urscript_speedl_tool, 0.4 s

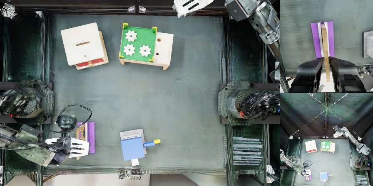R 156 582 289, -15 98 8, -84 -9 -54, 0. L -226 758 -160, 8 100 -4, 99 -9 -5, 8. Camera 884, 2 100 6, 100 -2 0

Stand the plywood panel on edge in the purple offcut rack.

speedl(in_tool([0.000, 0.000, 0.000, 0.00, 0.00, 0.00]), a=5) # right
rq_move(255) # right
speedl(in_tool([0.001, 0.004, -0.015, -0.04, -0.01, 0.00]), a=5) # left
rq_move(142) # left
